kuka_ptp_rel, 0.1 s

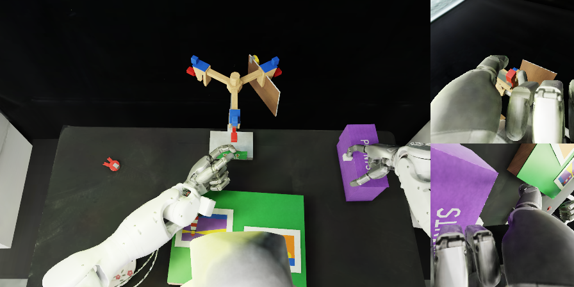R joints 70 -64 24 71 -96 38 12, 500 -359 156, -20 36 -91, -96 13 26, 93, tips -62 -45 199, -60 -152 199, -22 -77 99, -1 -79 92, 17 -86 81. L joints 48 -39 22 89 -6 -5 12, 514 10 236, 24 -83 50, 70 -21 -68, 28, tips -45 80 196, -44 115 196, -20 76 100, 0 78 94, 19 84 83. Camera 49 44 1232, 45 1 -90, 2 -100 -1

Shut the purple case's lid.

R: PTP_REL {A1 0.86, A2 -0.29, A3 0.29, A4 1.18, A5 0.80, A6 1.28, A7 -1.15}
R: GRIP(95.0)
L: GRIP(28.2)
